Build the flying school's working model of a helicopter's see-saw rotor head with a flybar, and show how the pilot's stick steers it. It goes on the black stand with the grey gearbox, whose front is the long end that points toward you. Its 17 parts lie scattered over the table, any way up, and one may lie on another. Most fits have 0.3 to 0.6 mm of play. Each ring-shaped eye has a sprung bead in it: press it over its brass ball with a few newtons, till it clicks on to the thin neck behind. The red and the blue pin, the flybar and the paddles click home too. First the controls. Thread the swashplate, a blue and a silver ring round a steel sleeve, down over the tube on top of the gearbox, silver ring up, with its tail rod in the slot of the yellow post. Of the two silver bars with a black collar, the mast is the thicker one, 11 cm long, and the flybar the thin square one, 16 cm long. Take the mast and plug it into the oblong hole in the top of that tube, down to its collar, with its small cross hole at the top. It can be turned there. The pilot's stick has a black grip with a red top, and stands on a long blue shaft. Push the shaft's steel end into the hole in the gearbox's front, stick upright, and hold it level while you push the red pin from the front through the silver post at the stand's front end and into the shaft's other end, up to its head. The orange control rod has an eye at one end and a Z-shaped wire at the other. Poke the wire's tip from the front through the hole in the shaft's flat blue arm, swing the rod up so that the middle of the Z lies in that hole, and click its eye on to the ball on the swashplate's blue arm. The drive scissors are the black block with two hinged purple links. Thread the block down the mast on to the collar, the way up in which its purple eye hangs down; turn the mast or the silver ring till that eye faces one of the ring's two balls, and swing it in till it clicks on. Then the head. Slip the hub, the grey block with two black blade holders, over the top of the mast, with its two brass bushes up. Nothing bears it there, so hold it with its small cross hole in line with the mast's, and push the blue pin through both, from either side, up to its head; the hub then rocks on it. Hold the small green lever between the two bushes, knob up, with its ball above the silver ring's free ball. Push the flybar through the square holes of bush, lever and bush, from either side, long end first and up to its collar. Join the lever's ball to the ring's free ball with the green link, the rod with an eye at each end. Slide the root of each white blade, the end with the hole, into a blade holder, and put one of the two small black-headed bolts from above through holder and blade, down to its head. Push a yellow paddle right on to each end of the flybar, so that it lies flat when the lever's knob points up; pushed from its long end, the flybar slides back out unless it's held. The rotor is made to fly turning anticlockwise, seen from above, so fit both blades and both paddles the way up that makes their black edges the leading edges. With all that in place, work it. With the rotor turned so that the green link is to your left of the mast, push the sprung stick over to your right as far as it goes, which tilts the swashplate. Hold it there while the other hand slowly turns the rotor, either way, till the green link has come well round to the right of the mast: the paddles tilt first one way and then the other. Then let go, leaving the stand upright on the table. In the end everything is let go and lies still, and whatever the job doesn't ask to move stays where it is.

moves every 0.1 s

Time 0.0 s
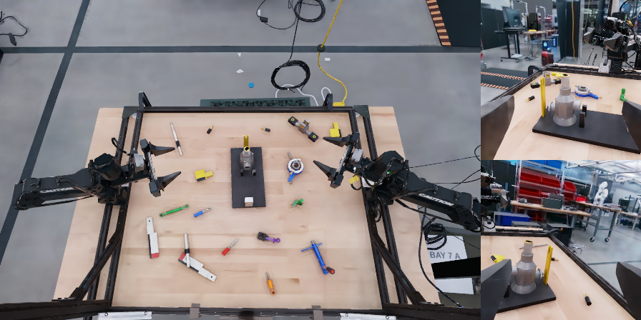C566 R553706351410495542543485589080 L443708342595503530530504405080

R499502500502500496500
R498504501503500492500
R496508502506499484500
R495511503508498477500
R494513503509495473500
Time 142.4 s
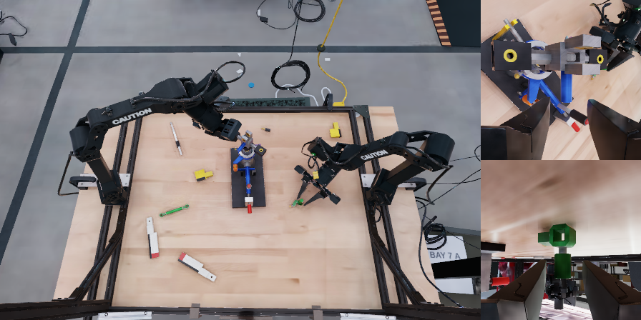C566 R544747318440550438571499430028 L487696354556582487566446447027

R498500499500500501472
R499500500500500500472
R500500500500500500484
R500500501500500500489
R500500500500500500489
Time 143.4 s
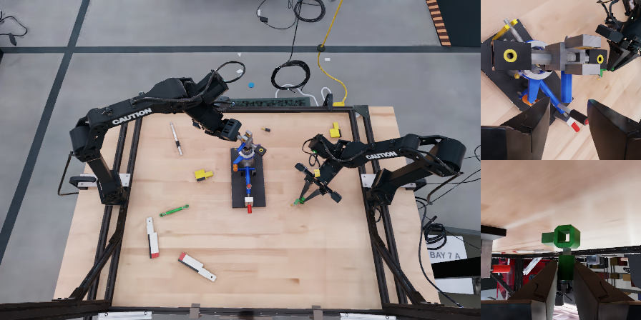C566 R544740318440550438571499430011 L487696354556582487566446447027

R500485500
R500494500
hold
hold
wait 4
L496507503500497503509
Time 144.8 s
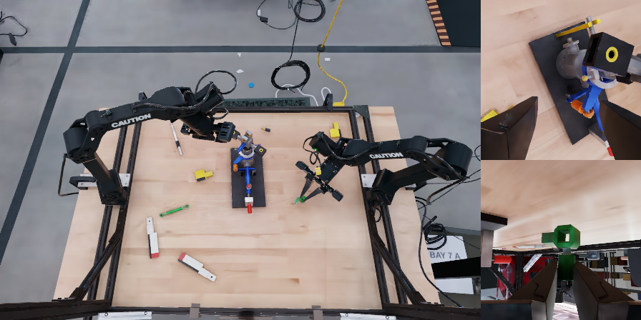C566 R544737318440550438571499430011 L474711361539592505588465468047

L459538518506475515500
L458539517507476514500
L457538515508476513500
L457538513509476513500
L455535512511477513500
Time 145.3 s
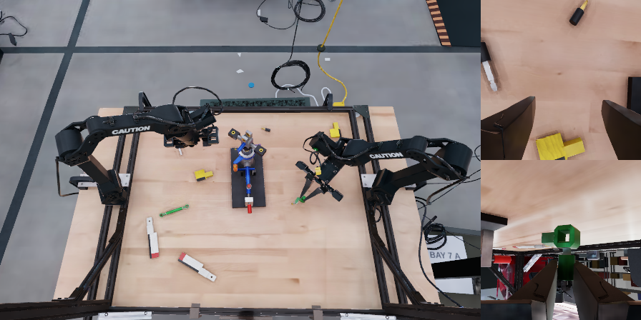C566 R544737318440550438571499430011 L453730369508595529599490505049

L453532511513477512500
L455526509513480510500
L459522507512483508500
L472513505509489505500
L483508502506493503500
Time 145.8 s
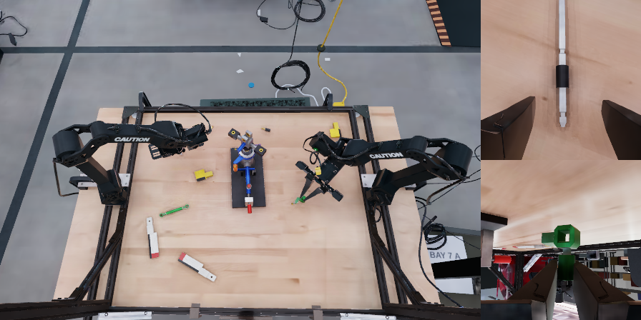C566 R544737318440550438571499430011 L435741372485588545595500531049

L493502501503497501500
L498501501
hold
hold
hold
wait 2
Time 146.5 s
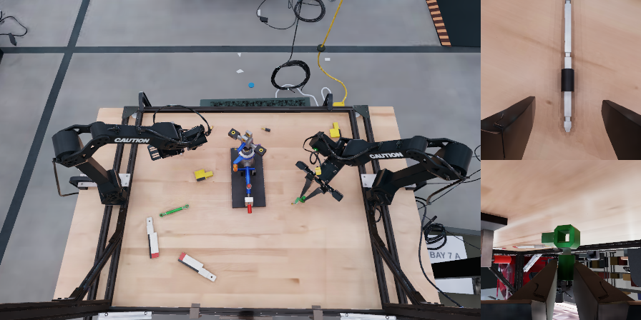C566 R544737318440550438571499430011 L433741373483587547594500533049

L499505503500500500483
L499510507500500500483
L497519511499499500487
L496524514
L496521512
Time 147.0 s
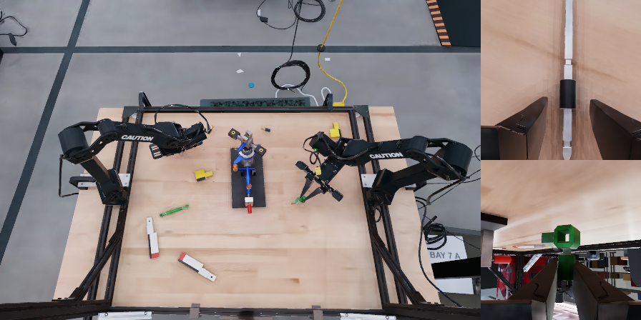C566 R544737318440550438571499430011 L432749378483587546594500534031

L497516509
L499509506
L499507503
L499503501500501500469
L500501500500500500469
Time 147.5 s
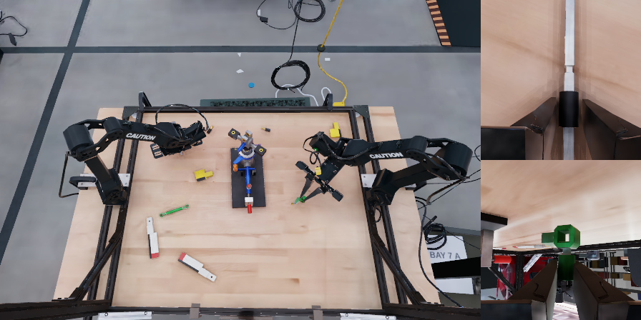C566 R544737318440550438571499430011 L431753380483587546594501534016

L499500499500500500482
L501500500500500499487
L500500500500500500487
L500500500500500500487
L502495497
